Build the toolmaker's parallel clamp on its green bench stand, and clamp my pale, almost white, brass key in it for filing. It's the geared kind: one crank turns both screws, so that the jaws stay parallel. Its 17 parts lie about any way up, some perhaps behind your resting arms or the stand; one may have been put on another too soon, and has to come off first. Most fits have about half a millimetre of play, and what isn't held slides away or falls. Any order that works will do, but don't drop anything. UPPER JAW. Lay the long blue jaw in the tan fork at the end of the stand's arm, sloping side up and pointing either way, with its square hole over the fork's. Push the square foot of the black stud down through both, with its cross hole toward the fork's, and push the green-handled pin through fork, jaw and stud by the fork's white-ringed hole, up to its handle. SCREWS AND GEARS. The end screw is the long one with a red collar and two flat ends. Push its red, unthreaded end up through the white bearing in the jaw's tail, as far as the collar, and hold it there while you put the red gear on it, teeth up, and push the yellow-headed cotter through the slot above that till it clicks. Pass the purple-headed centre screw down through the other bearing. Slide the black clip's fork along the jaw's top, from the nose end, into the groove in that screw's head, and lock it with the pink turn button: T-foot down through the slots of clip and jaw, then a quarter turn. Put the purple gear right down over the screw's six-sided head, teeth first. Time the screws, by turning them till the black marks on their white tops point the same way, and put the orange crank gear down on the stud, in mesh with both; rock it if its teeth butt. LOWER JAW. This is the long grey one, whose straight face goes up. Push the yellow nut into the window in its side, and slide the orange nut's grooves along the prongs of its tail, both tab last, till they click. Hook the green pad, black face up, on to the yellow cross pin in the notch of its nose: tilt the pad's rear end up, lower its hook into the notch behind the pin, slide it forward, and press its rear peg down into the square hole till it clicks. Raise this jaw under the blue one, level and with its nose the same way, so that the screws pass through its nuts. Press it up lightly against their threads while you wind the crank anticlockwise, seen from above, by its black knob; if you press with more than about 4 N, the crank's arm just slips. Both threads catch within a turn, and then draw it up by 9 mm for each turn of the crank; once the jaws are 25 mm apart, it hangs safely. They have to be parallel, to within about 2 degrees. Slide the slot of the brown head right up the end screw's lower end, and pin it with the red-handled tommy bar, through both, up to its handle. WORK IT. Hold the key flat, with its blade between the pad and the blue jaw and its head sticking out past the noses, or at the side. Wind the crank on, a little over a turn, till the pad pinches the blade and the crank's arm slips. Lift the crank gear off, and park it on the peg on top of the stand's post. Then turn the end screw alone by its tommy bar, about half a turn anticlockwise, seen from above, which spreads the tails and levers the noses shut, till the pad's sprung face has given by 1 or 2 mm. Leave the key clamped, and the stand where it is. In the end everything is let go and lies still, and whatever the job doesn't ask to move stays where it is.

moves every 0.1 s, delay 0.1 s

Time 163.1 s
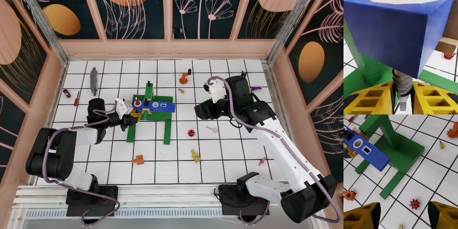C560 R530678361442566548576522561049 L473711373585528544547499411016

R491532502506470499500
R491526501508469501500
R492524499508468502500
R492523497508468502500
R492523496507467503500
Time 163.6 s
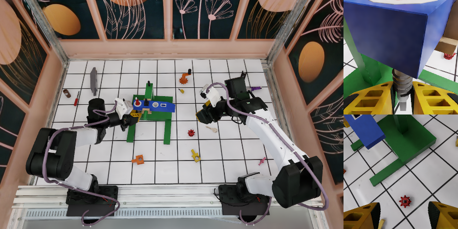C560 R532692363434568532556516581050 L473711373585528544547499411015

R493522494506468503500
R494521494505468503500
R494517492505468504500
R495514493504468504500
R496513493504469504500
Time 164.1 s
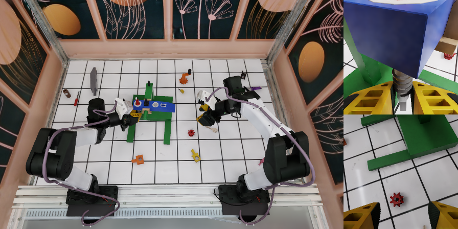C560 R532703365428568513526509596050 L473711373585528544547499411015

R497515492502470504500
R498517489501470504500
R500520488500471504500
R501521487499471503500
R503522486498473503500
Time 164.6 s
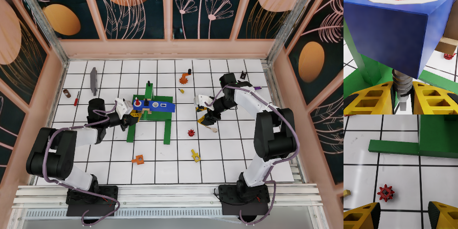C560 R533713368429570494491500600050 L473711373585528544546499411016

R503520485497475503500
R505517484496479502500
R505514483495483502500
R506511483494487501500
R506509483493489500500
